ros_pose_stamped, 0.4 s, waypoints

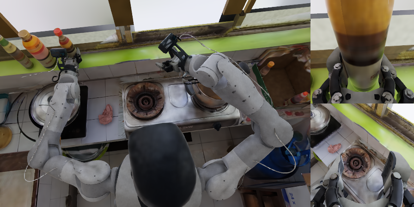R 471 -30 526, 56 66 -50, 76 -65 0, 73. L 648 443 372, 100 4 2, 4 -100 2, 53. Camera -8 -5 1207, 38 1 -93, -1 -100 -2
right_pose: {position: {x: 0.4713, y: -0.0297, z: 0.5257}, orientation: {x: -0.786, y: -0.363, z: -0.453, w: 0.211}}
right_gripper: {position: 0.0728}
left_pose: {position: {x: 0.6481, y: 0.4426, z: 0.3720}, orientation: {x: -0.698, y: -0.020, z: -0.716, w: 0.007}}
left_gripper: {position: 0.0529}

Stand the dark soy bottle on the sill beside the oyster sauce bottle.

right_pose: {position: {x: 0.4708, y: -0.0294, z: 0.5248}, orientation: {x: -0.788, y: -0.360, z: -0.453, w: 0.209}}
right_gripper: {position: 0.0738}
left_pose: {position: {x: 0.6404, y: 0.4846, z: 0.3660}, orientation: {x: -0.703, y: -0.038, z: -0.709, w: 0.039}}
left_gripper: {position: 0.0118}
